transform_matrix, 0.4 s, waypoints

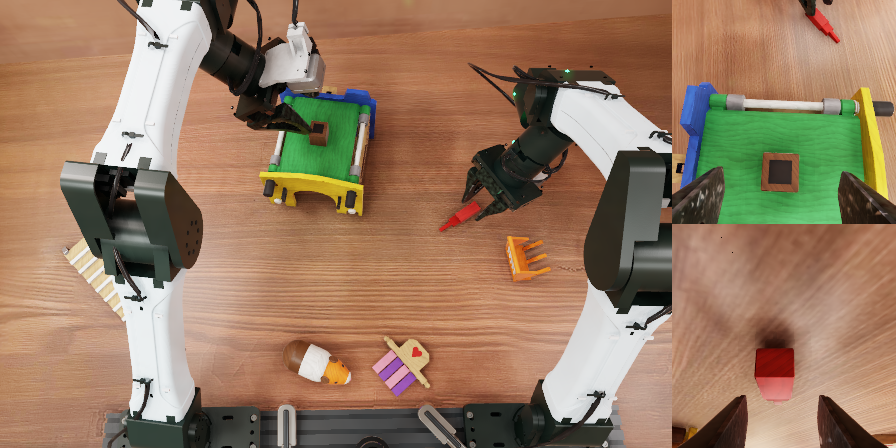R 337 -192 35, -25 41 -88, -85 -52 0, 36. L 429 69 190, -11 -67 -74, -99 17 -1, 60. Camera 50 10 786, 33 3 -94, -1 -100 -4
right matrix: 0.456 -0.854 -0.250 0.337 -0.750 -0.520 0.408 -0.192 -0.479 0.001 -0.878 0.035; gripper: 0.036
left matrix: -0.132 -0.986 -0.106 0.429 -0.727 0.169 -0.665 0.069 0.674 -0.011 -0.739 0.190; gripper: 0.060

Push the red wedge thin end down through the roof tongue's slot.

right matrix: 0.462 -0.850 -0.251 0.342 -0.750 -0.526 0.400 -0.193 -0.472 0.004 -0.881 0.020; gripper: 0.037
left matrix: -0.132 -0.986 -0.106 0.429 -0.727 0.169 -0.665 0.069 0.673 -0.011 -0.739 0.190
